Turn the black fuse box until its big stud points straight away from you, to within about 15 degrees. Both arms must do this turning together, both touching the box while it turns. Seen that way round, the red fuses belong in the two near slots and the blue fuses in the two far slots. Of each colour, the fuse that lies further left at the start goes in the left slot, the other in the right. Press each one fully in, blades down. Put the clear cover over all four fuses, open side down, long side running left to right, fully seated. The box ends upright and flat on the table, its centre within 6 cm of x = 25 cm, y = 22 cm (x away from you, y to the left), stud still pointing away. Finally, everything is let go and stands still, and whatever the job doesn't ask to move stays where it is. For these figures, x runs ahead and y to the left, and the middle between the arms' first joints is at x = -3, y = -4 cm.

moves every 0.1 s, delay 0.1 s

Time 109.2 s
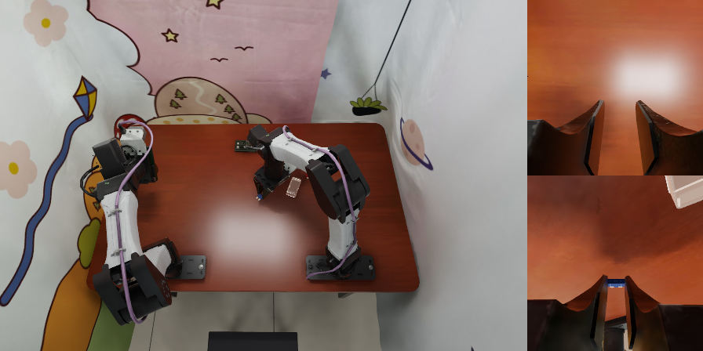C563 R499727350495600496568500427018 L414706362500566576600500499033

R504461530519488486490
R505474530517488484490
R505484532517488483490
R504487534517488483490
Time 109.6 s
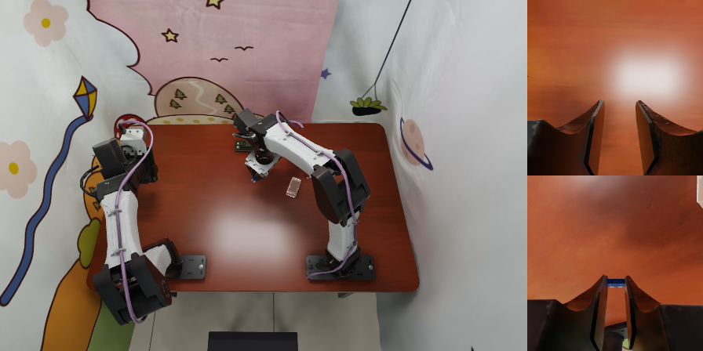C563 R495718360504599515577507437018 L414706362500566576600500499033

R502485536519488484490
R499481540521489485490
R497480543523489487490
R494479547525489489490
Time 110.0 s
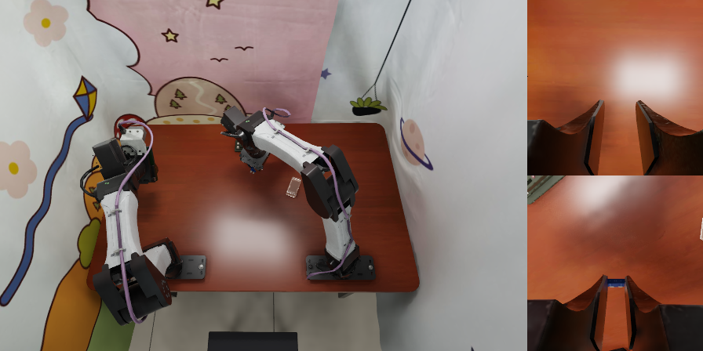C563 R494718368515594530585503448018 L414706362500566576600500499033

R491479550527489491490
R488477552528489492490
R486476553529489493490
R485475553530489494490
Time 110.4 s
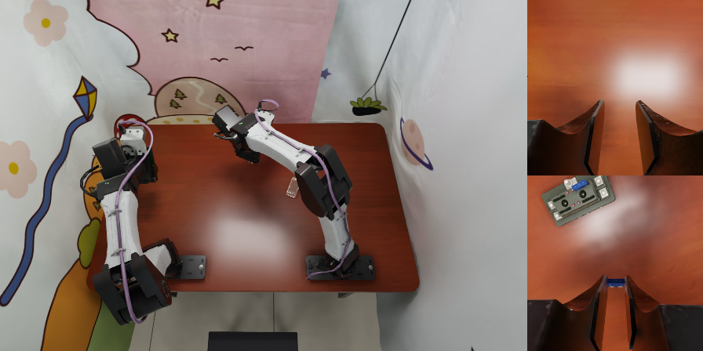C563 R491717379517585549591505460018 L414706362500566576600500499033

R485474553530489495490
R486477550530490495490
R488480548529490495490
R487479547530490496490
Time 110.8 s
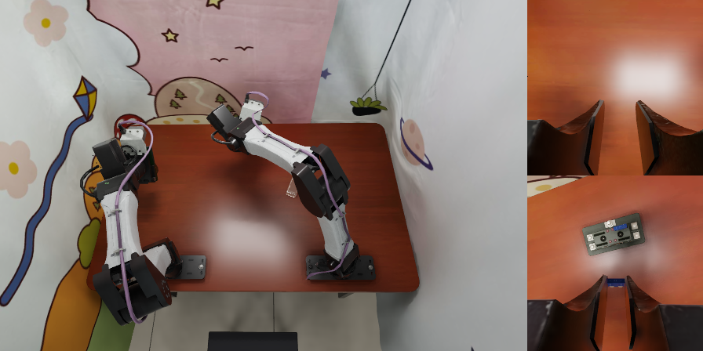C563 R487715391513571569596508474018 L414706362500566576600500499033

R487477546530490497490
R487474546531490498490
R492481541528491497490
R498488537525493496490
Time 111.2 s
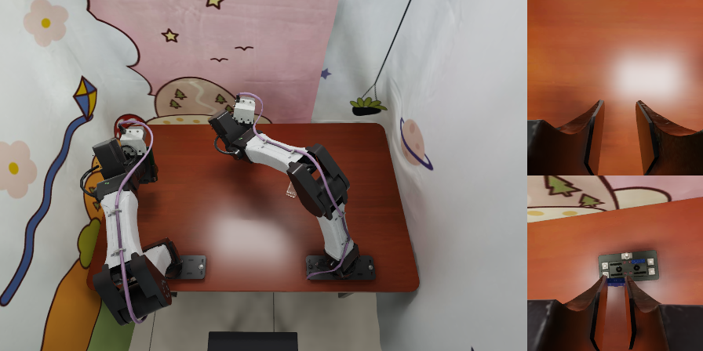C563 R483716400505555583599507490018 L414706362500566576600500499033

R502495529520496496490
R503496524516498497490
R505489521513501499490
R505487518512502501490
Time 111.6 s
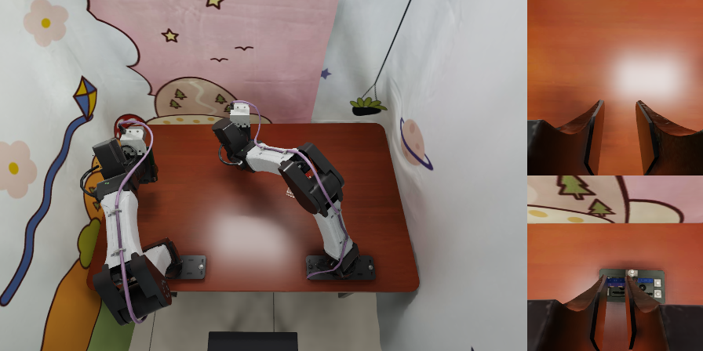C563 R481722403501547588600501498018 L414706362500566576600500499033

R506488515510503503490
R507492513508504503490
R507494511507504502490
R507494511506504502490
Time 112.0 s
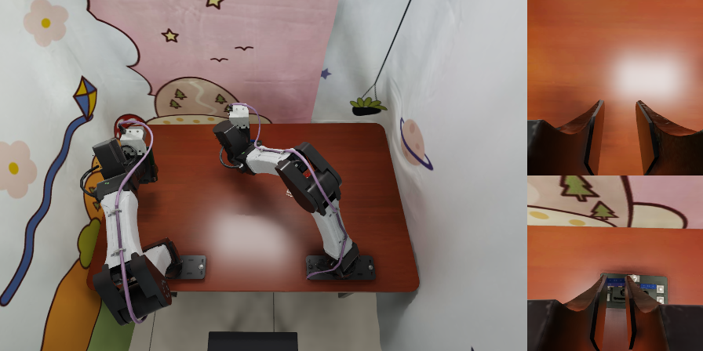C563 R481723404500545590600501499018 L414706362500566576600500499033

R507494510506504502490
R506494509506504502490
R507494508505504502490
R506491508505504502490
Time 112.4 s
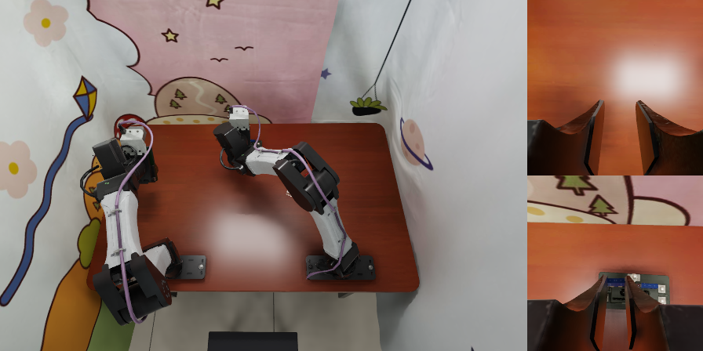C563 R481726404501545589600500499018 L414706362500566576600500499033

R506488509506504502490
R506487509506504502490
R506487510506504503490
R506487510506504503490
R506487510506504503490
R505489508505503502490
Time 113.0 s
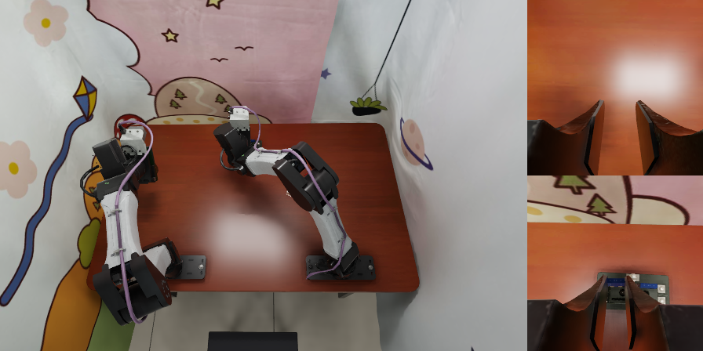C563 R481725405501543590600501498018 L414706362500566576600500499033

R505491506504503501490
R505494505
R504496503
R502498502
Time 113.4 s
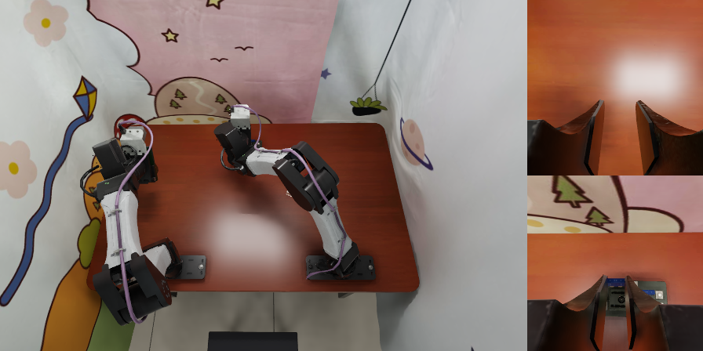C563 R482723406503540592600502496018 L414706362500566576600500499033

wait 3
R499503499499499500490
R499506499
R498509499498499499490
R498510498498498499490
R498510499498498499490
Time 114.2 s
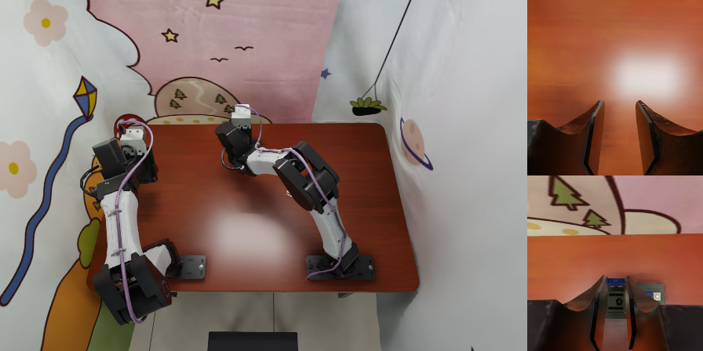C563 R483724406504540592600501495018 L414706362500566576600500499033

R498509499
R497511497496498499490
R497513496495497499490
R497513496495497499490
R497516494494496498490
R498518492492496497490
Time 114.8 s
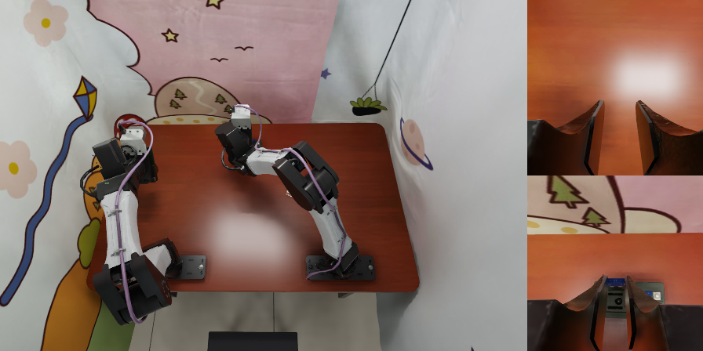C563 R483724406504540591600501496018 L414706362500566576600500499033

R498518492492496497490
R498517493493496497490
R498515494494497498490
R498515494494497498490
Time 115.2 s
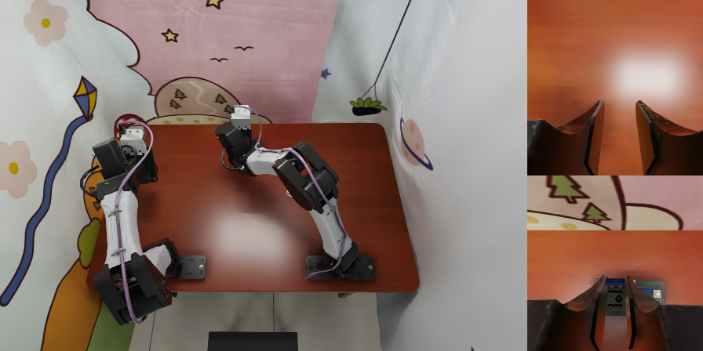C563 R483725406503542591600500497018 L414706362500566576600500499033

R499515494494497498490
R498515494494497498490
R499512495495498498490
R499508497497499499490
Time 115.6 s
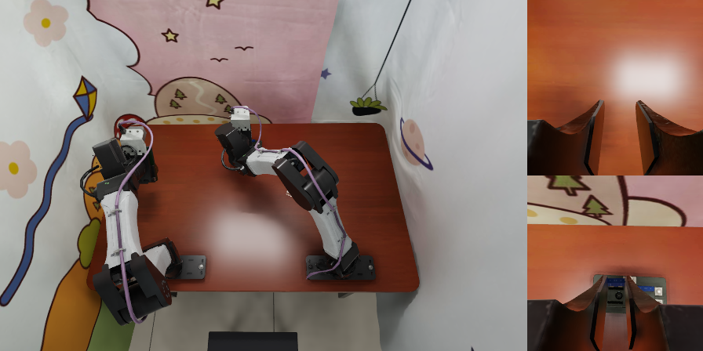C563 R483728405502545589600498499018 L414706362500566576600500499033

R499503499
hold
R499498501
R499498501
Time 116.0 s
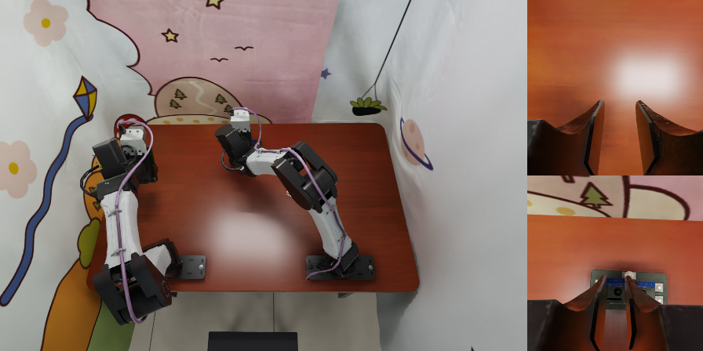C563 R483729404502546589600497499018 L414706362500566576600500499033

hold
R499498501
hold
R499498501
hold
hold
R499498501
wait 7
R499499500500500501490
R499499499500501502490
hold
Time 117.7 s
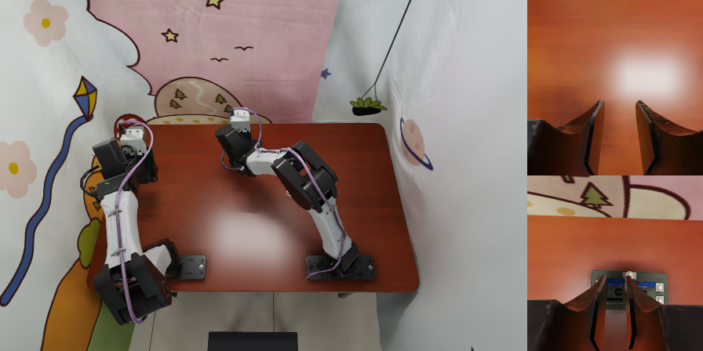C563 R482729404502546589600498499018 L414706362500566576600500499033

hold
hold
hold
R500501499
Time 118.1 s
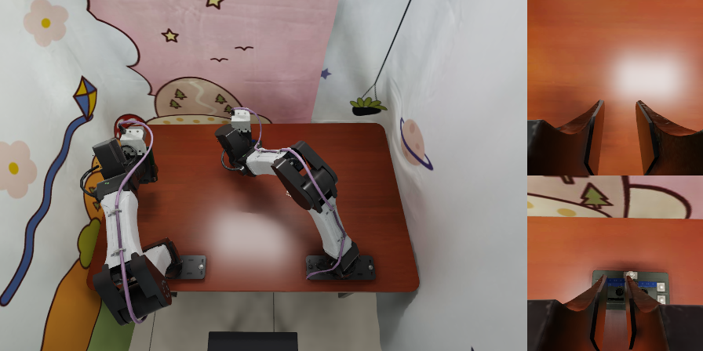C563 R482729404502546589600500498018 L414706362500566576600500499033

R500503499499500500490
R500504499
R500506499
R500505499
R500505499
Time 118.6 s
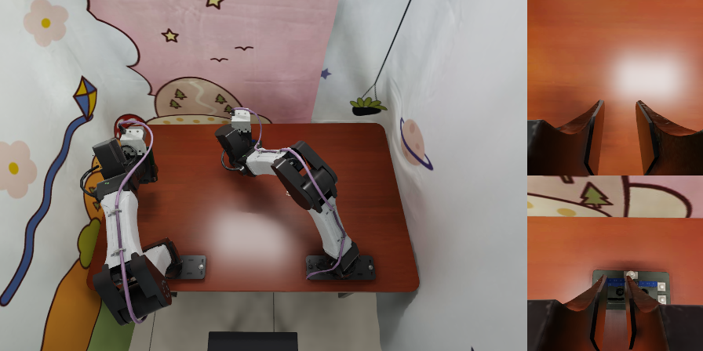C563 R482730404502547588600500498018 L414706362500566576600500499033

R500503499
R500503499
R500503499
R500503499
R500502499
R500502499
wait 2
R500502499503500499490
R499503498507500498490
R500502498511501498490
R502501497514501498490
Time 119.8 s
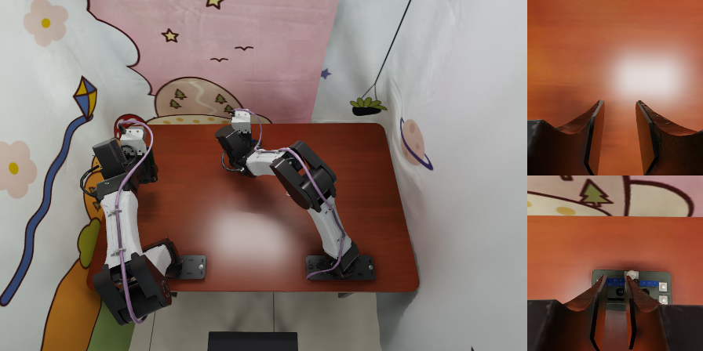C563 R482731404502544590600500498018 L414706362500566576600500499033

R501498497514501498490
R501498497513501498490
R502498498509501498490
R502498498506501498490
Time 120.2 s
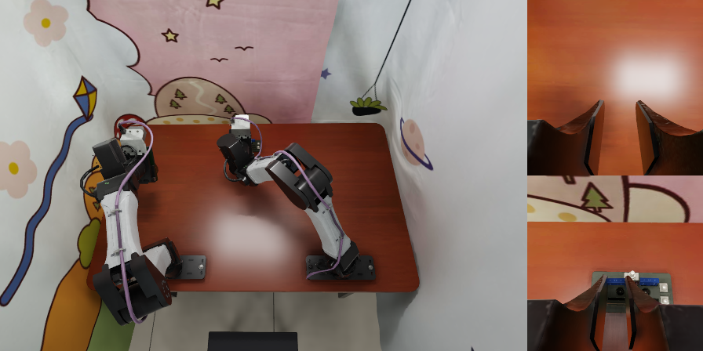C563 R482731404503534594600500497018 L414706362500566576600500499033

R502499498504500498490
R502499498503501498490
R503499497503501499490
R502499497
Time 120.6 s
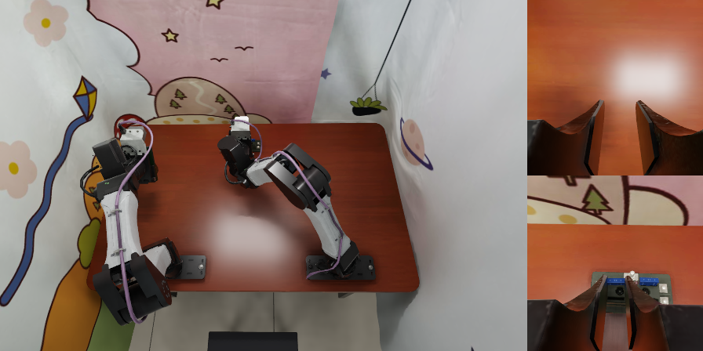C563 R482730404503531595600499497018 L414706362500566576600500499033

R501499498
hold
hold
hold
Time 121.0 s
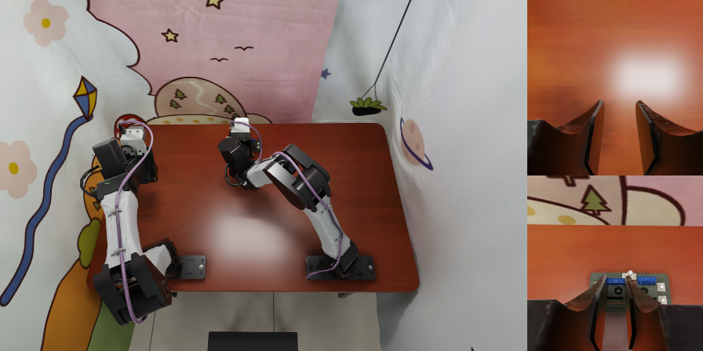C563 R483730403503530595600499497018 L414706362500566576600500499033

hold
R499495501501500501516
R498490501502500502516
R498481502503500504514
R497472503505500505500
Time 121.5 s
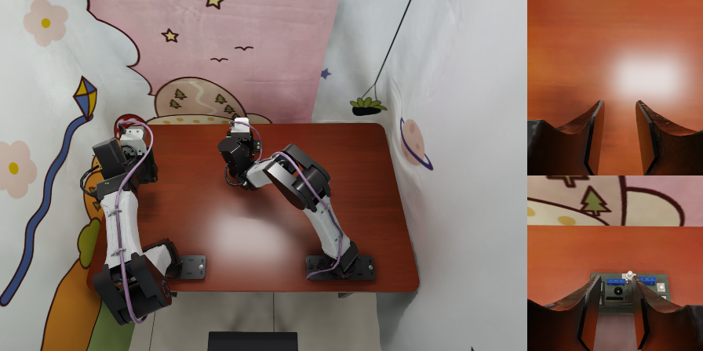C563 R483730404504530595600499497032 L414706362500566576600500499033

R497461503506500507500
R497450504508500508500
R501448500499498509500
R505453496489497509500
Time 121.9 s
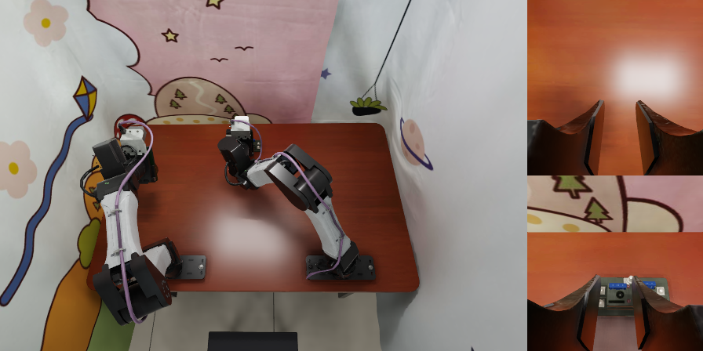C563 R482724404503527596600503497032 L414706362500566576600500499033

R516468489480495508500
R523483485475493508500
R531495482472493507505
R533502477470492506505
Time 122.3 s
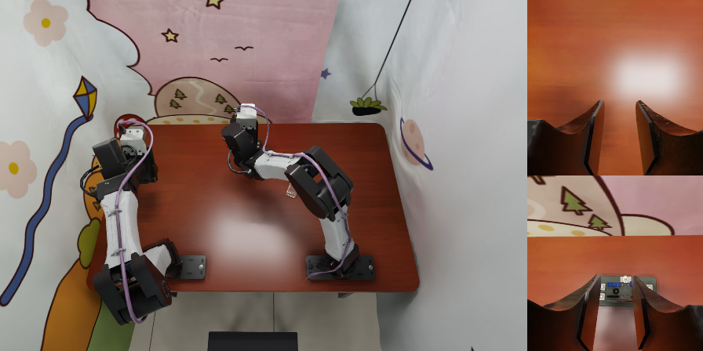C563 R488716401497542591600508499034 L414706362500566576600500499033

R532504471469490506506
R532502468468490506500
R532500466468490505500
R531498464468490505500
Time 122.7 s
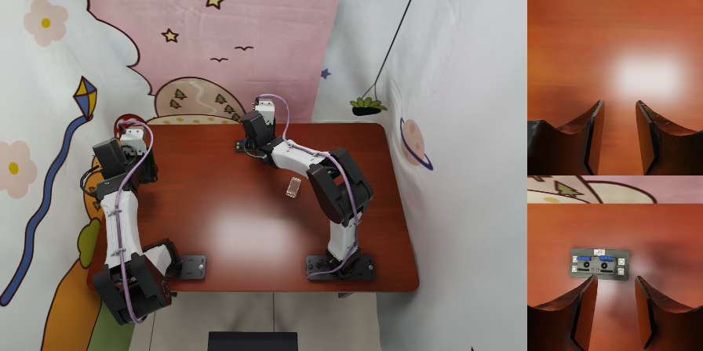C563 R500720396491566575599510503039 L414706362500566576600500499033

R529495463469489505500
R530492462469489505500
R531491460469488504500
R532490459469488503500
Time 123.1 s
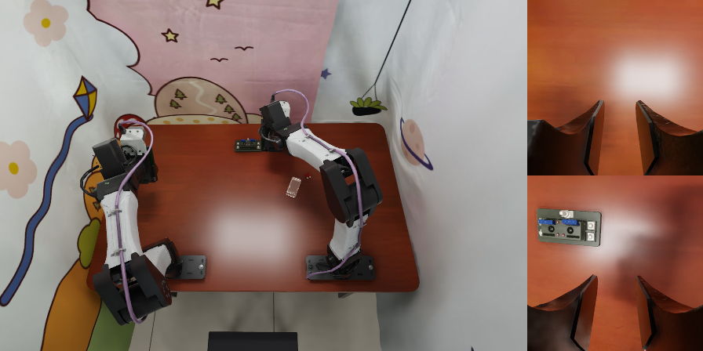C563 R511722389487584553599512505039 L414706362500566576600500499033

R533491460470488501500
R533494461471489500500
R534500462470489499500
R535504461469489498500
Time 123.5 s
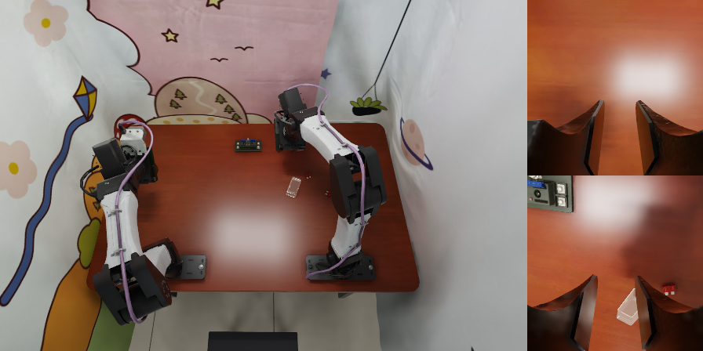C563 R521721384486594532599511510039 L414706362500566576600500499033

R535504463470490497500
R535500465471490496500
R532501470474490495500
R530504475476490495500
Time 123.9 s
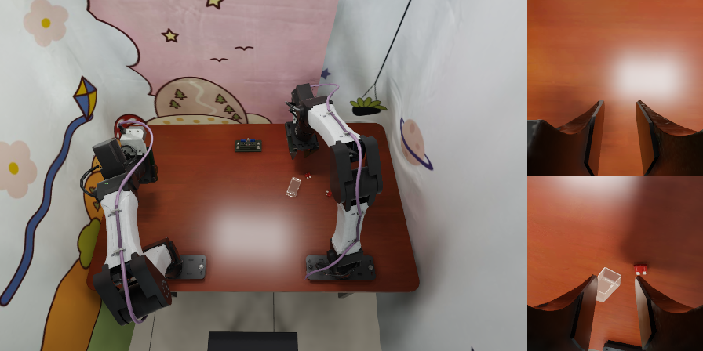C563 R532724380491599511598507517039 L414706362500566576600500499033

R523508477479491493500
R519510480482491492500
R513510481484492491500
R510507483486493491500
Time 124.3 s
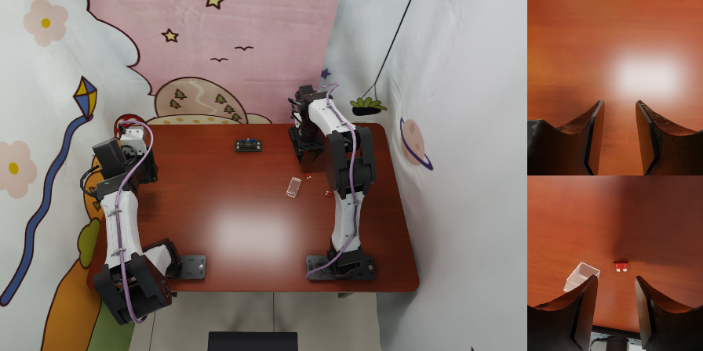C563 R537731379498600498597502525039 L414706362500566576600500499033

R508504484488494492500
R504501484489495494500
R502498484490496496500
R501498484490497497500
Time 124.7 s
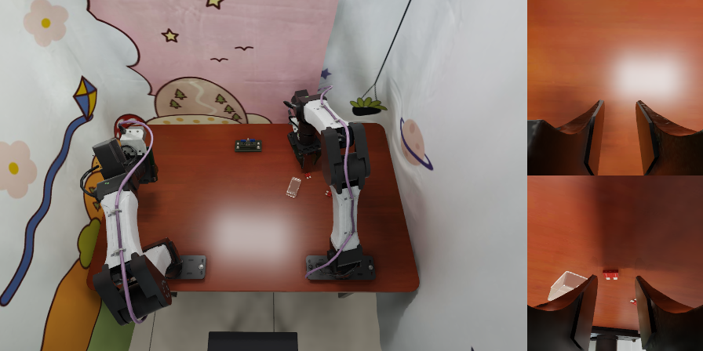C563 R538735379505600494595497530039 L414706362500566576600500499033

R501498484490498497500
R499498484490498498500
R500496485490498498500
R500493485491499499500
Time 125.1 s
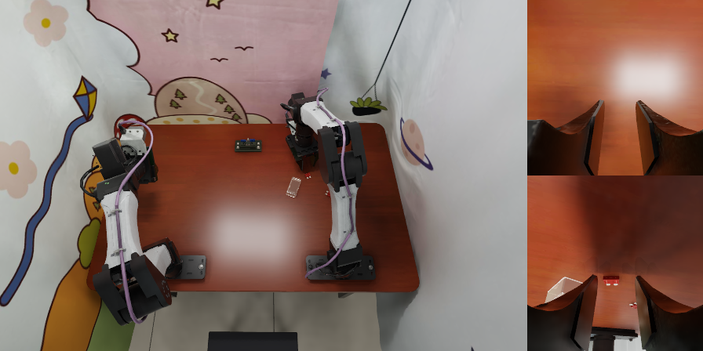C563 R538738378507599491594496533039 L414706362500566576600500499033

R502491486492500499500
R502490485492500499500
R502490485492500499500
R502490485492500499500
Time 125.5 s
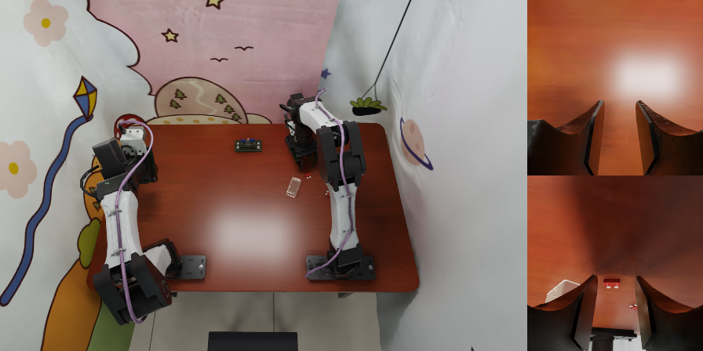C563 R538738379507599491594496533039 L414706362500566576600500499033

R502491484492500499500
R502493484492500499500
R502495485492500499500
R501497488494500500500
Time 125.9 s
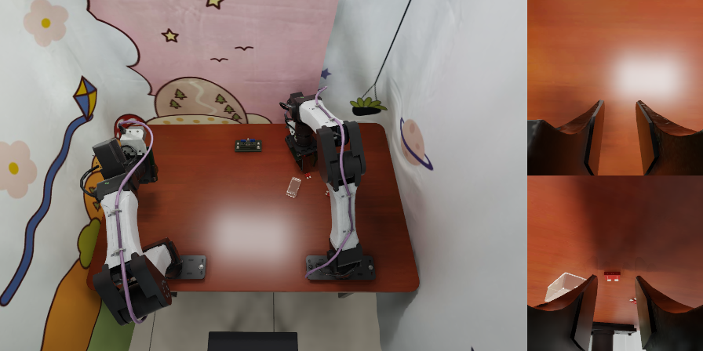C563 R538736377508599488594496534039 L414706362500566576600500499033

R501499492496500500500
R500500495
R500500498
hold
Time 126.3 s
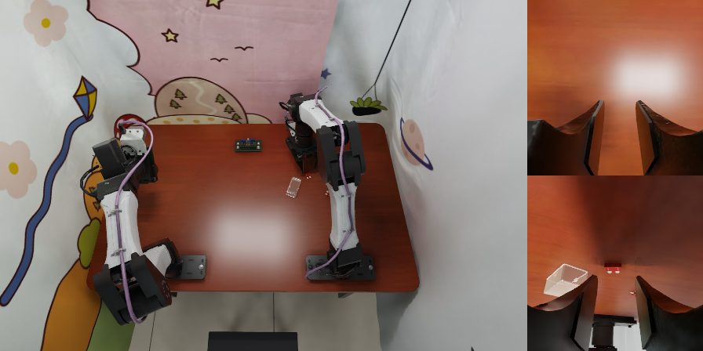C563 R539735375509598484594497534039 L414706362500566576600500499033

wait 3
R497504502502499501500
R495506503503499501500
R495510502
R496512502
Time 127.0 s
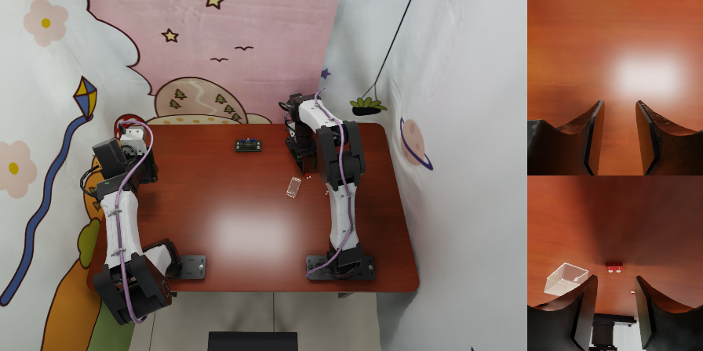C563 R538735375510598484594497535039 L414706362500566576600500499033

R498514503
R499514503502500501500
R499515502
R499514501501500500500
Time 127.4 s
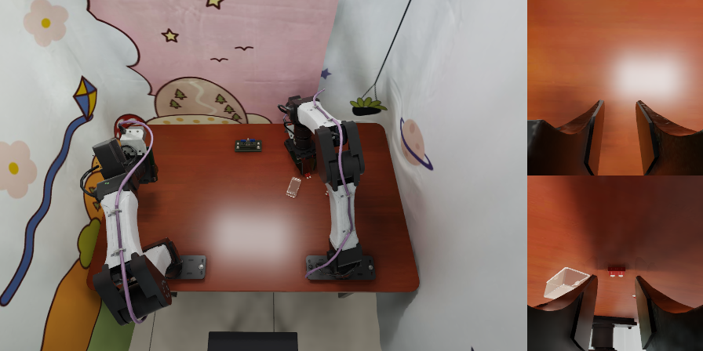C563 R538737374510598484594497535039 L414706362500566576600500499033

R499512502
R499509503
R499507504
R499506504
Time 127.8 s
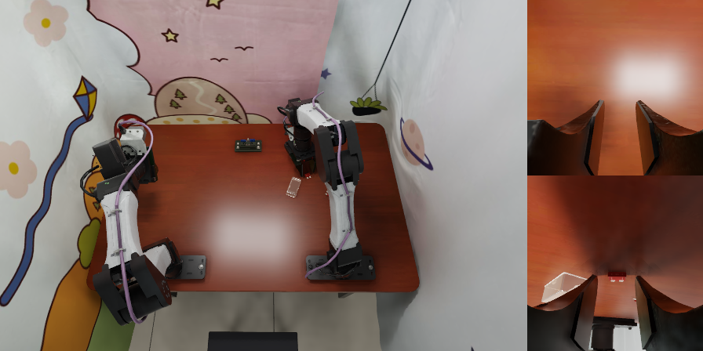C563 R538739374510598483593497535039 L414706362500566576600500499033

R499506504
R499505503
R499503503
R500502502
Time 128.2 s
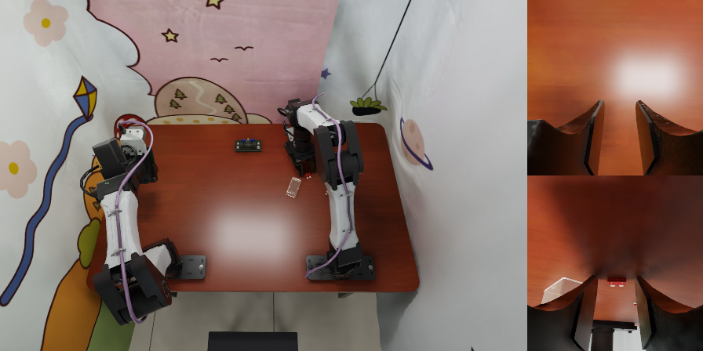C563 R538740374510598484593497535039 L414706362500566576600500499033

hold
R499501502
R500501502501500501461
R500501502501500501461
R499501501501500501479
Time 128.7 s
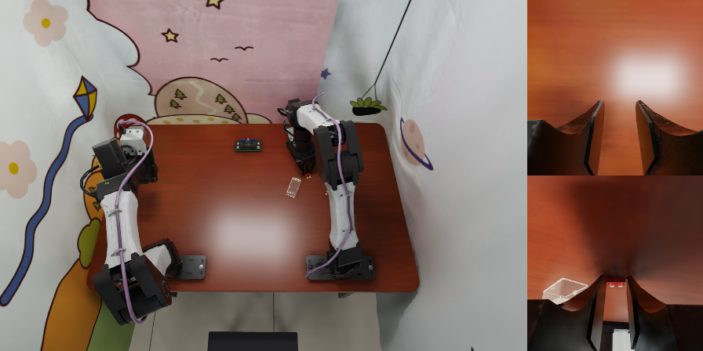C563 R538740374510598484593496535018 L414706362500566576600500499033

R499501501500500501483
R499501501500500501483
R499501501500500501483
R499493501
R499486501
R495469504504505507490
R491452508508510512490
R486442516515512514490
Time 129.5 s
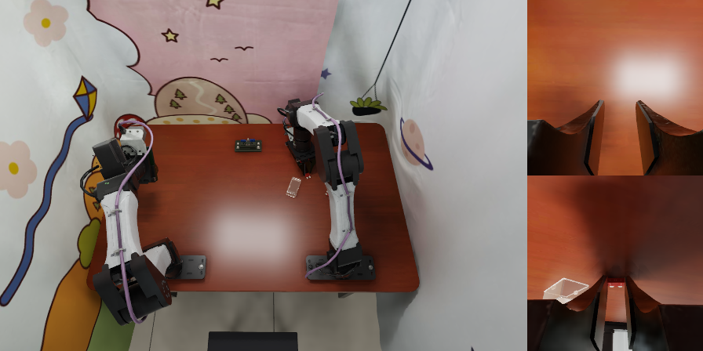C563 R537739374507599485594499535018 L414706362500566576600500499033

R483435523522514514490
R478444526525514512490
R472458529527513510490
R468470530528512509490
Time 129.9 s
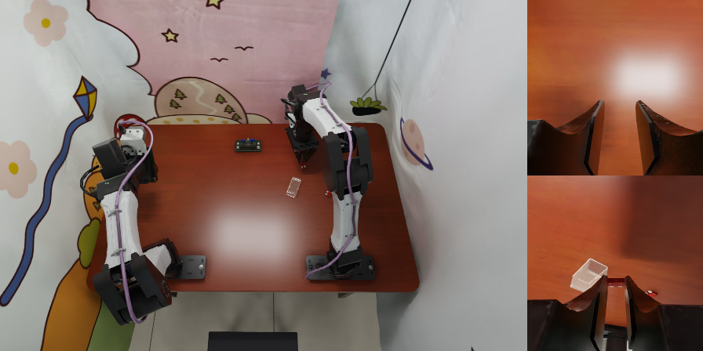C563 R532725380496600506597503524018 L414706362500566576600500499033

R464475529528511507490
R464473532531512507490
R466468538534513506490
R468465539535514506490
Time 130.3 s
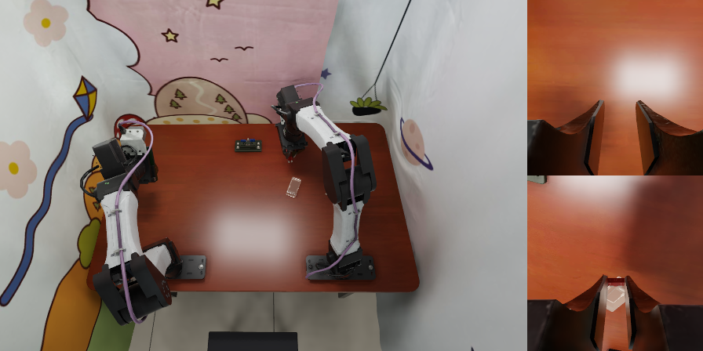C563 R520724383492596526598503519018 L414706362500566576600500499033

R469464541535515506490
R469464540535515506490
R470464539536515506490
R470462539536515506490
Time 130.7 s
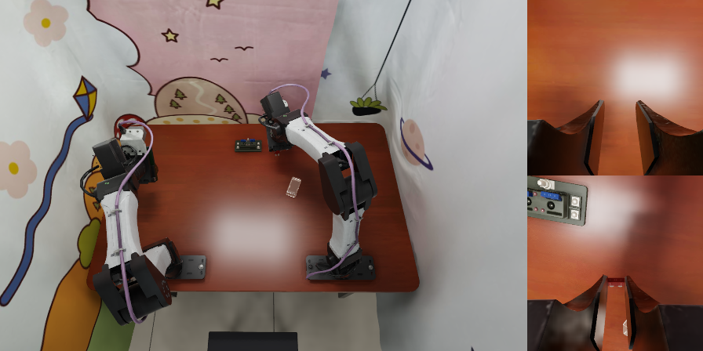C563 R509722389493587549599501513018 L414706362500566576600500499033

R470459539537515507490
R470457539538515508490
R471458538538515508490
R471460536537515507490
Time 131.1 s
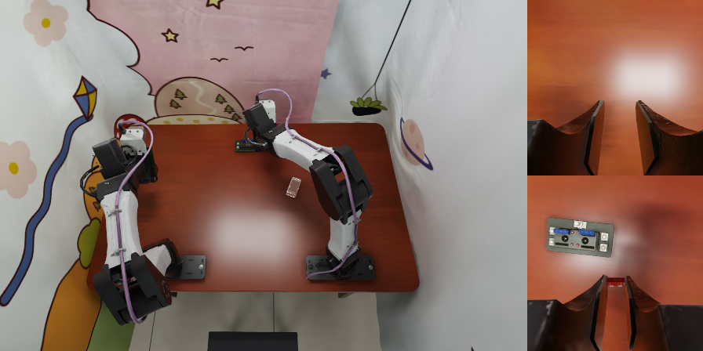C563 R499720394496571570600500506018 L414706362500566576600500499033

R470462536536515507490
R469476530530513506490
R472488524525510504490
R482489518519508504490
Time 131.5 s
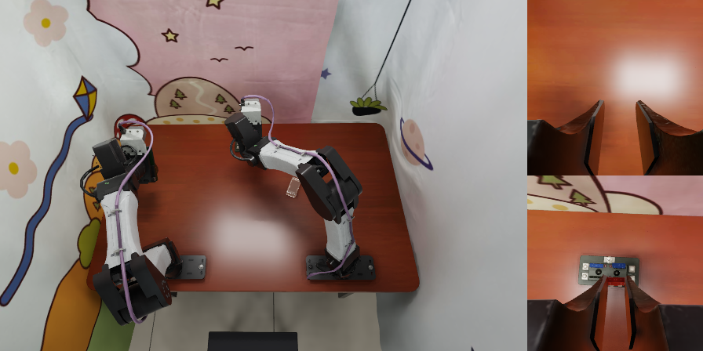C563 R488718399500552585600500501018 L414706362500566576600500499033

R487489516516507504490
R490489514514506504490
R492489513511505504490
R494493509509504503490
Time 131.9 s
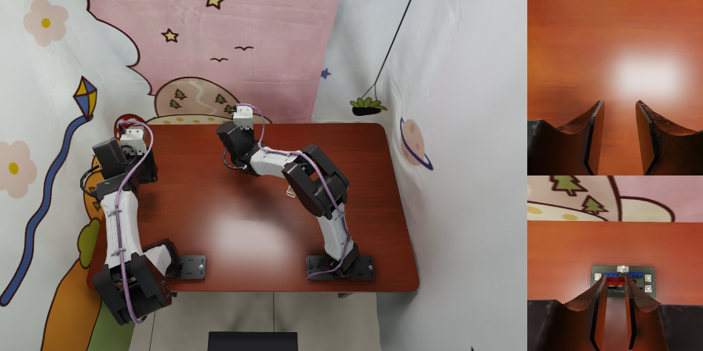C563 R484721401501545589600500498018 L414706362500566576600500499033

R496493508508504503490
R497493508508504503490
R498495507506503503490
R499496506505503502490
